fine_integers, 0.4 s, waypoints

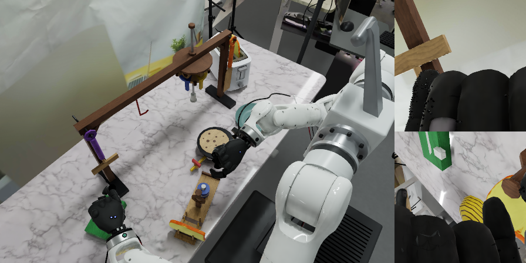R 281 143 196, 12 25 -96, -16 -95 -27, 23, tips 20 -139 206, 31 -154 192, 12 -122 113, 25 -126 115, 25 -115 98. L 474 449 199, 47 -42 -78, 85 -3 53, 48, tips -25 136 196, -14 191 200, -8 130 109, -4 126 98, 9 126 85. Camera 41 551 1052, 36 -46 -81, -79 -61 0
28085,14265,19614,-28630,2512,-1504,2258,2031,-13851,20595,3103,-15385,19164,1245,-12163,11269,2530,-12579,11482,2506,-11478,9779,47401,44876,19907,18772,16007,1153,4786,-2529,13629,19570,-1396,19067,19962,-846,13013,10908,-386,12625,9758,861,12581,8519

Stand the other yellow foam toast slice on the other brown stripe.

32773,-258,23213,-28233,8173,528,2991,1843,-13645,20720,3024,-15625,19348,1233,-12167,11259,2520,-12580,11471,2505,-11479,9778,47390,44903,19896,18783,16002,1157,4744,-2527,13592,19582,-1413,19090,19967,-850,13014,10902,-386,12625,9757,860,12582,8519
